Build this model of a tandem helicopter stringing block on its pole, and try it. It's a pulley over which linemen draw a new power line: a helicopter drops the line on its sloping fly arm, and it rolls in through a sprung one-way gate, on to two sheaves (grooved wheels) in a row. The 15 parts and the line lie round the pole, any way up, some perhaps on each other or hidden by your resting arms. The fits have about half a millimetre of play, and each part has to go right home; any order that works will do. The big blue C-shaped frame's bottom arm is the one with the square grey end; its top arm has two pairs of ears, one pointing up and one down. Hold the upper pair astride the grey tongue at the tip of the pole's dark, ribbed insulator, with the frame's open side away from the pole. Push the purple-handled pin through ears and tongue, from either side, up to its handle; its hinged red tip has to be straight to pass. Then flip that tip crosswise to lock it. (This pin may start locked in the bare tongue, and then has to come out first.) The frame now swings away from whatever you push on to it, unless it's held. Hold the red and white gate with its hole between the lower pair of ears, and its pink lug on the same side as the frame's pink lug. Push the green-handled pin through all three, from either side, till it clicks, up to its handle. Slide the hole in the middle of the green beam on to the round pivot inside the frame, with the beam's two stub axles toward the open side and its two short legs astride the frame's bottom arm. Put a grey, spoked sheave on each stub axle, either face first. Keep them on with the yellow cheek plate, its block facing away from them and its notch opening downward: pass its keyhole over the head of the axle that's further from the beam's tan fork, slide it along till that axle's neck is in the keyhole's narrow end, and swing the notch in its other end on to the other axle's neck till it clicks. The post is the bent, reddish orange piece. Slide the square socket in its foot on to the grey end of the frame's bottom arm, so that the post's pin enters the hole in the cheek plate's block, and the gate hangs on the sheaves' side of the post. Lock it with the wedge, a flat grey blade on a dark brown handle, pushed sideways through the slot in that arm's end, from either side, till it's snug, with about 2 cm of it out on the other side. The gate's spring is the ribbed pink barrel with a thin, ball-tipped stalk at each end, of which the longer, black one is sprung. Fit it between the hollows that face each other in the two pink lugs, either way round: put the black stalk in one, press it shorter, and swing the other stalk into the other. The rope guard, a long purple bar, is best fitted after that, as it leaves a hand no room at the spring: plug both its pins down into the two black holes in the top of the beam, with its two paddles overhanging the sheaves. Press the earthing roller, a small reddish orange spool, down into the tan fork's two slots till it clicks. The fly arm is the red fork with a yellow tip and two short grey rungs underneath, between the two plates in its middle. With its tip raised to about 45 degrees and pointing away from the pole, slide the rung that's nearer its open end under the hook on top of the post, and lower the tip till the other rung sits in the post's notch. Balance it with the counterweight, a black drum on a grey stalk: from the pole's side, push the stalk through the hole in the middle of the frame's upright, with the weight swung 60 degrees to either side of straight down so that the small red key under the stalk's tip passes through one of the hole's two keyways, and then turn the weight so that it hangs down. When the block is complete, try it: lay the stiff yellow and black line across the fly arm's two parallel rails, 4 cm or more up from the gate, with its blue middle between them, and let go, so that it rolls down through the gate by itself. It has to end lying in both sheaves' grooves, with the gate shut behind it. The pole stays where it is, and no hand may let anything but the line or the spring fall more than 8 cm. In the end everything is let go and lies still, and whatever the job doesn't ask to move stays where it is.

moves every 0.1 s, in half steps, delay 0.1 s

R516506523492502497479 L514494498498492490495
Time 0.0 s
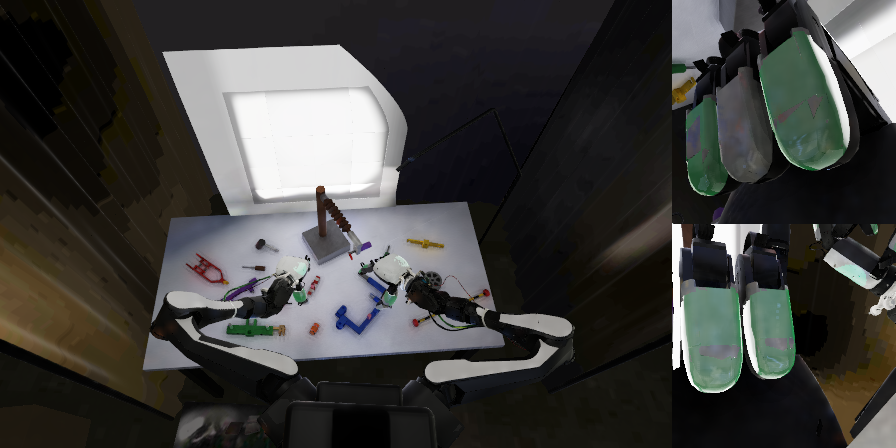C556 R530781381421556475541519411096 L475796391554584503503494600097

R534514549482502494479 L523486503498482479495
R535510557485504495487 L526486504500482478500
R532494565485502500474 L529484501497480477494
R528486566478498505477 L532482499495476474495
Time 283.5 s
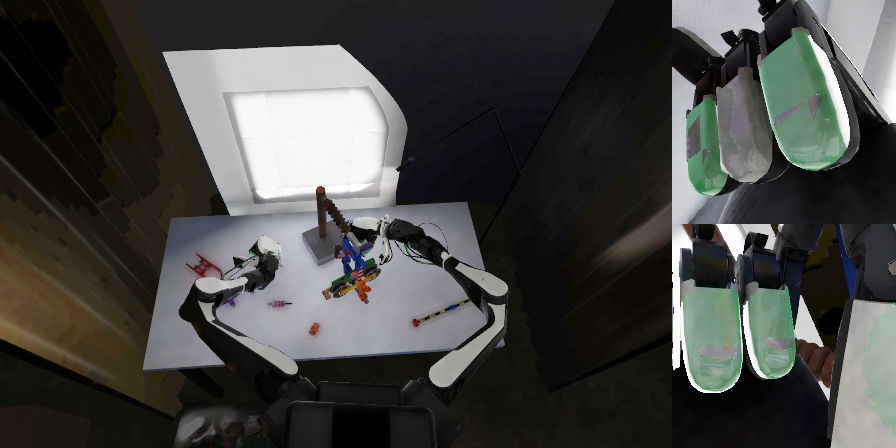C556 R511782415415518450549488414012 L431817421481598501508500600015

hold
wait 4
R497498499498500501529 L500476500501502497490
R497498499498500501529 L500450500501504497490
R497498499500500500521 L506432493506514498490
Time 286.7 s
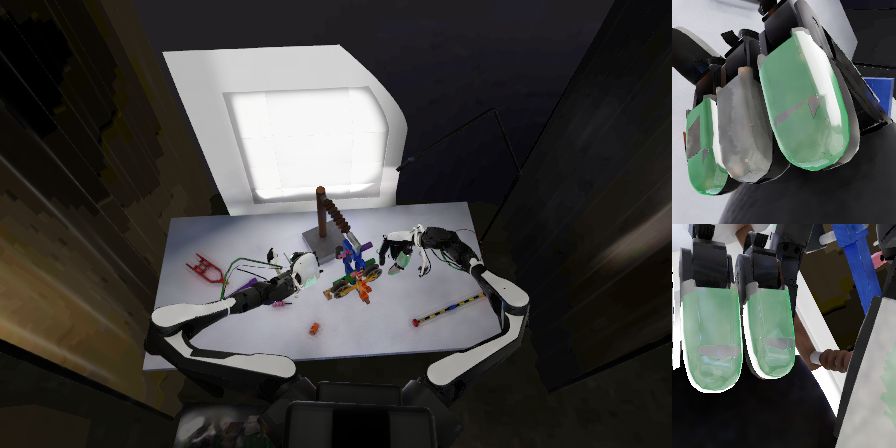C556 R546793405420525446545466417037 L468786399481593531584500554015

R579530477492508482509 L533500480502516504490
R576534464488508481509 L536498478503522507490
R577536450484506478507 L545500472503526507490
R567530469492506482506 L533502480502518504490
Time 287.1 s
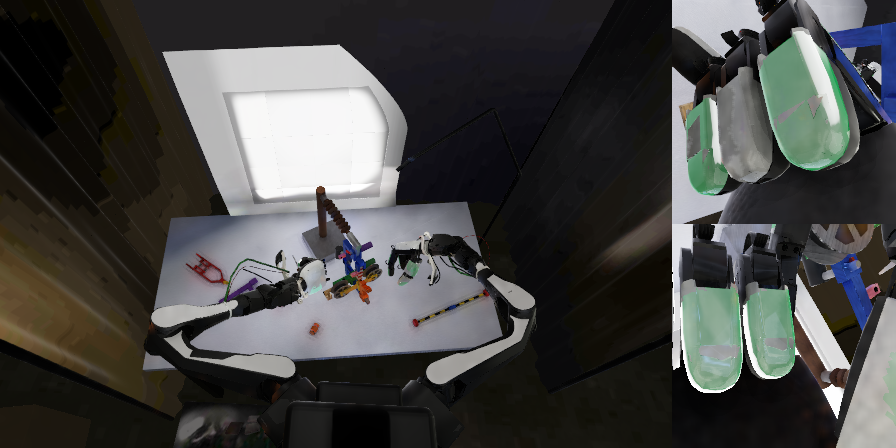C556 R553798397421525444542455421041 L474786395481591536590503543015

R551528467491506484510 L532502478502518504490
R537532454485506485510 L536502476503522507490
R530536442482502484508 L542502471503526507490
R532528463490500487506 L532502478502518504490
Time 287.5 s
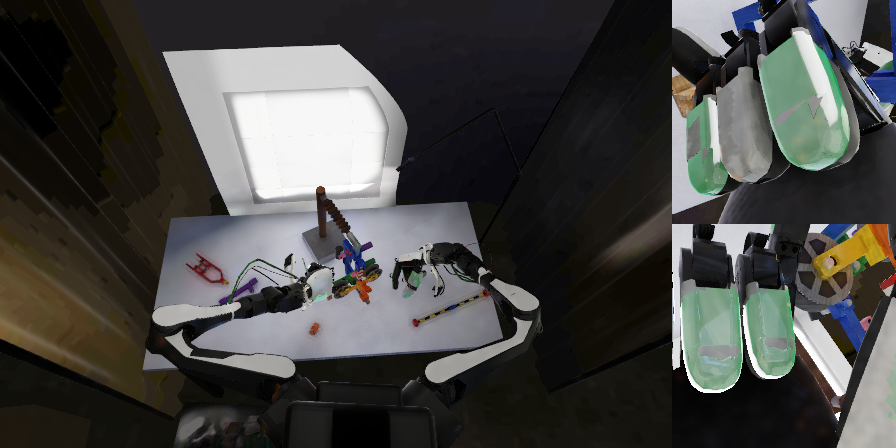C556 R555802387422522441539443427045 L480786391481590540595506531015

R515528468493498490507 L530502479502516506490
R499532466493500490507 L531504476503520507490
R487534458492498490506 L538504471504524509490
R496528469494498492505 L529504477502518506490
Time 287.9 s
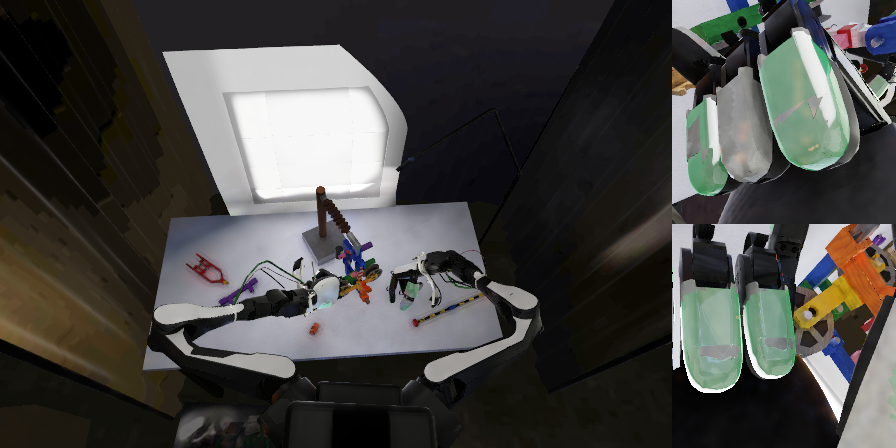C556 R552805377424518437539435435048 L485786387482588545598510519015

R490532476501494493505 L527504478502518506490
R478538479507494495505 L531506476503522507490
R468540475505492496500 L537508469501524508490
R481532482505494496500 L527504476500516504490
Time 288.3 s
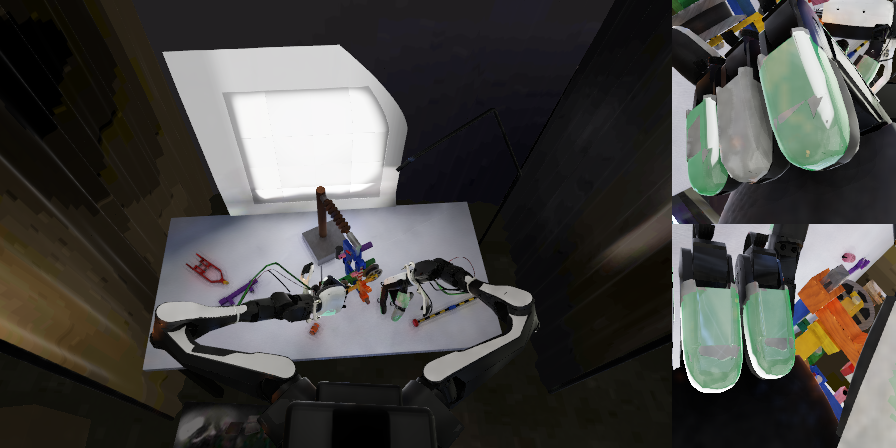C556 R544809370427515433542433439049 L490787383484586549599515506015

R504522498507498495500 L531506472504522509490
R519516514507502495500 L540510466508532514490
R528514521508504492500 L546516455507538517490
R529514522508504492500 L544518451505536517490
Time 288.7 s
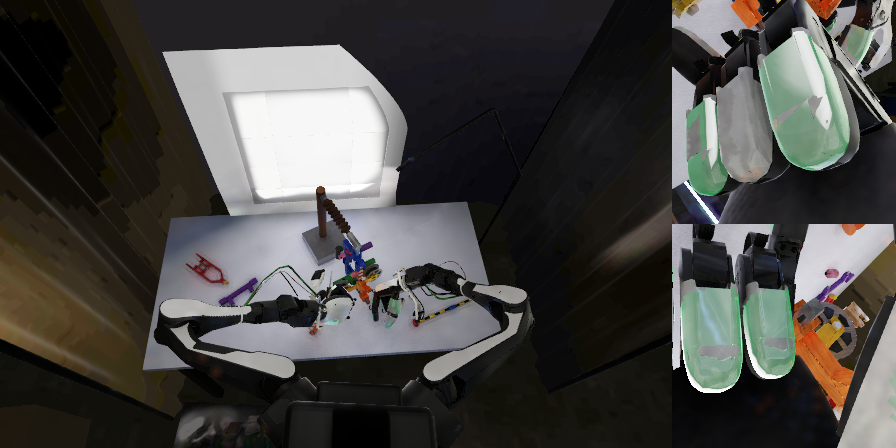C556 R539811366430513430545433442049 L496788378486582555597523490015

R528512521508504492500 L542520454508536518490
R528512521508504492500 L540520457508538518490
R522510517507504495500 L538522460508536518490
R515506511505502496500 L532524463509532522490
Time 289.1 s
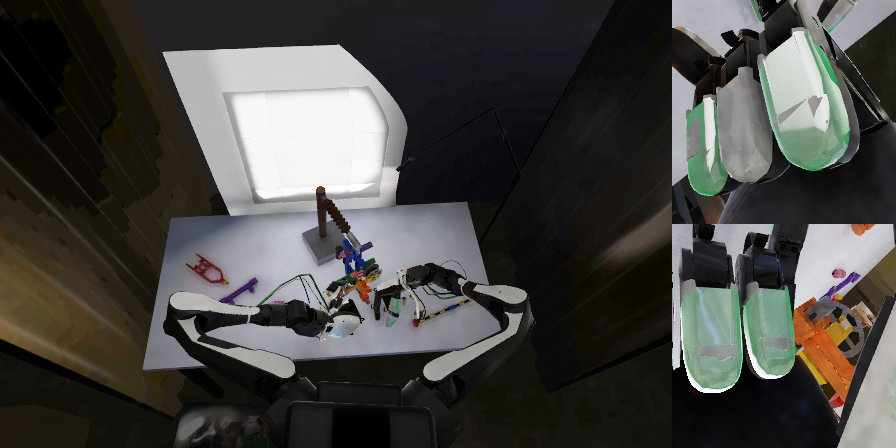C556 R541812367430516431544433440049 L503791371490576564588537470015

R509502505 L528526469512532523490
L527528471512532523490
L520530476511530526490
L518532481512528528490
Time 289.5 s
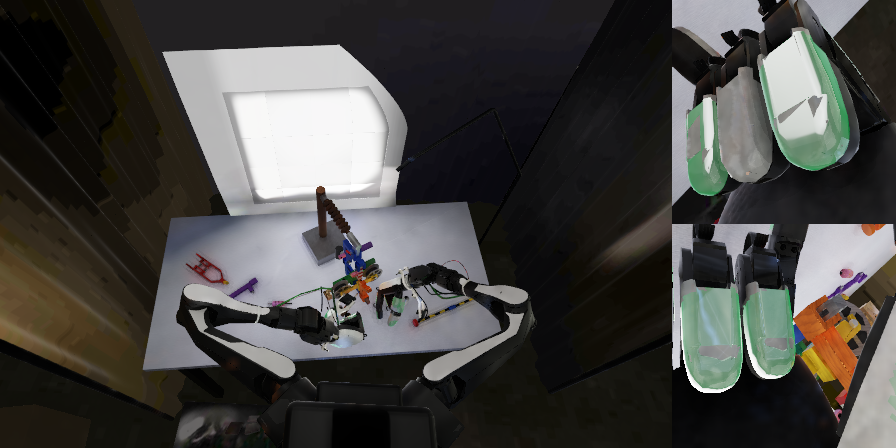C556 R543813368429518432542433439049 L507795366492569572573554458015

L516532487514524529490
L514532492516522528490
L512532497517520530490
L509532501518516532490
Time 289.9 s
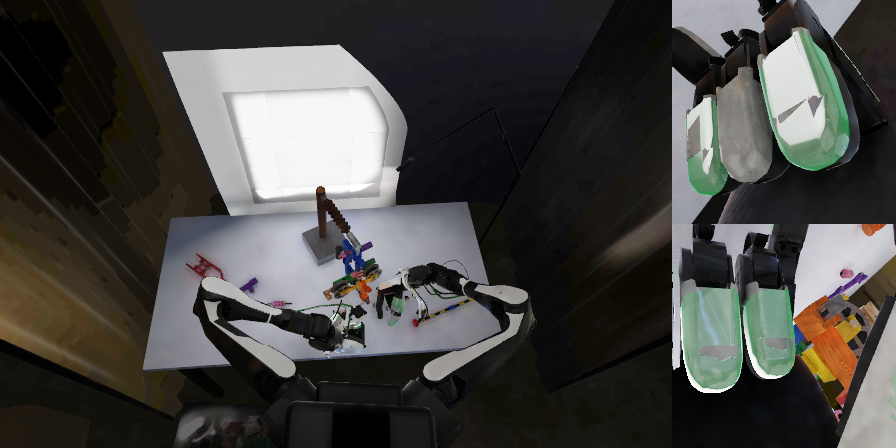C556 R543813368429518432542433439049 L509800365491558581554571455015

L506530504520512533490
L505528507520508533490
L501524508522504532490
L499520507521502530490
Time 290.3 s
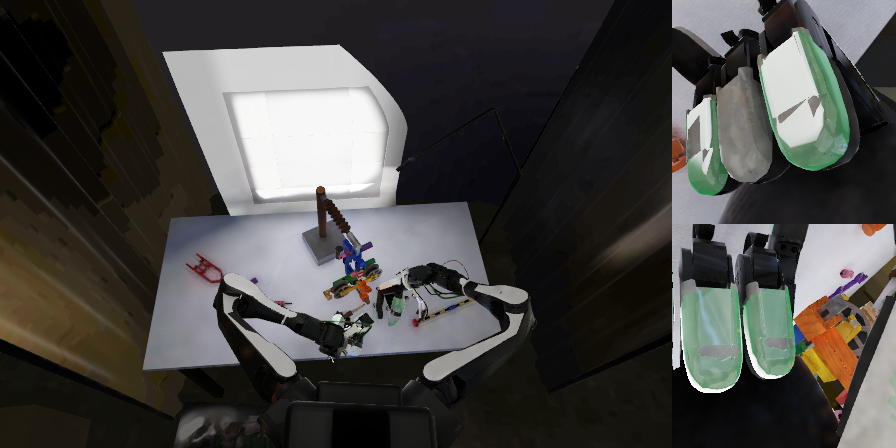C556 R543813368429518432542433439049 L509804367485542590534587465015

L503514501513502521490
L502512499512498519490
L498508505515496520490
L497510503513496521490
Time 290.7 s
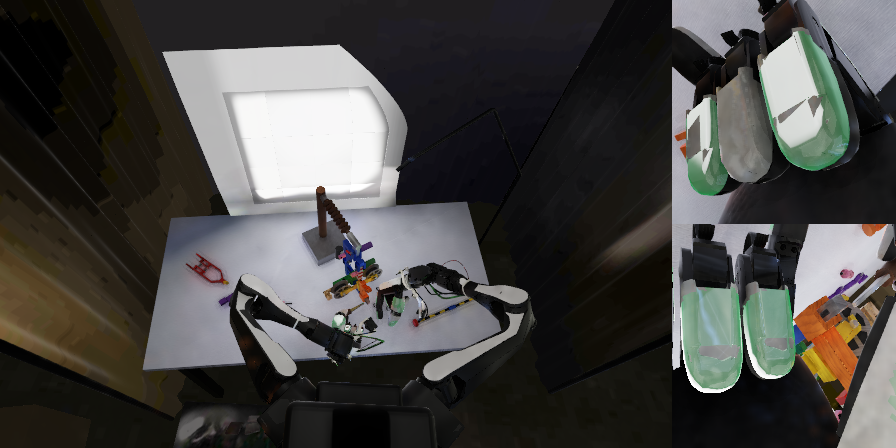C556 R543813368429518432542433439049 L508806369478528593520595476015

L494508502515494520490
L493504503518494523490
L496504500515494520490
L500504496507498510490
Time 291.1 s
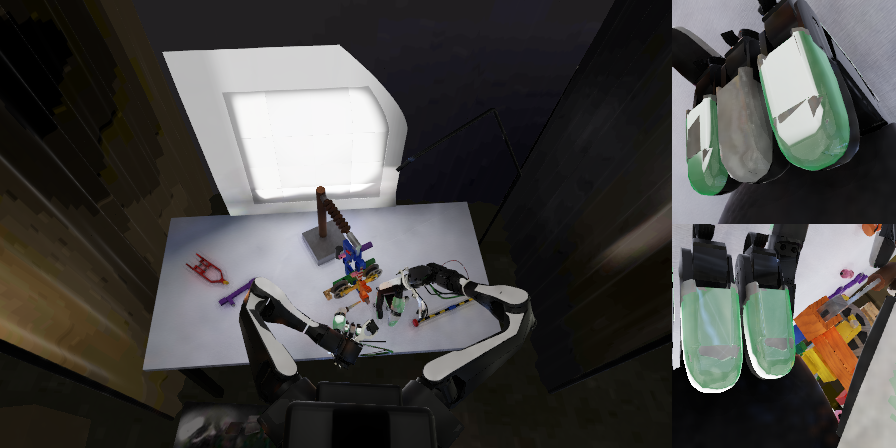C556 R543813368429518432542433439049 L506806371470513595507599488015

L505504496
L501504497
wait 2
L506502500
L513502499497502499490
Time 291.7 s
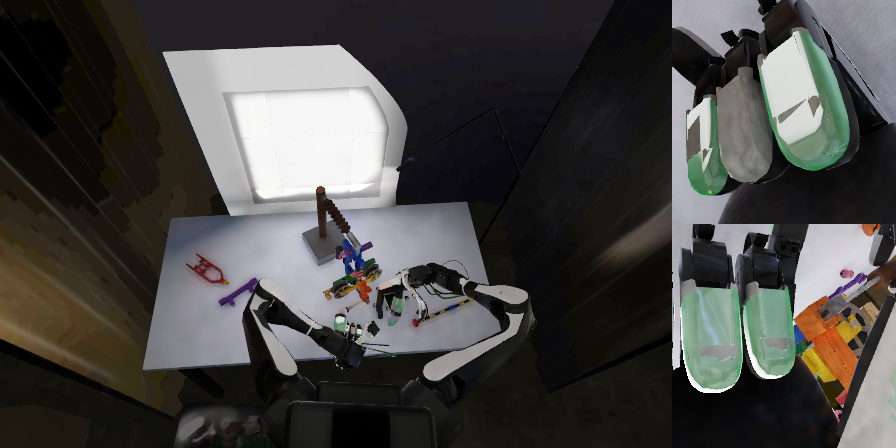C556 R543813368429518432542433439049 L506807371470511595505599490015

L515502500497504497490
L518500501497504497490
L514498503
L510498502
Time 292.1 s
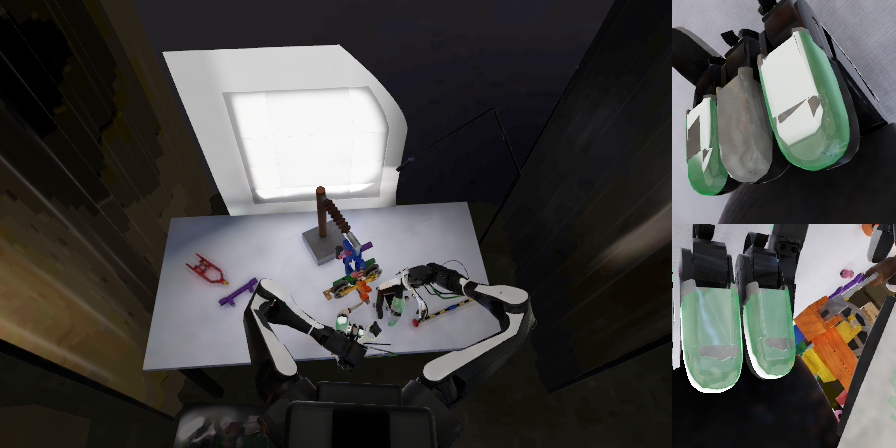C556 R543813368429518432542433439049 L508807370471513595505599488015

L504500500
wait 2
L502498499
L500496500
hold
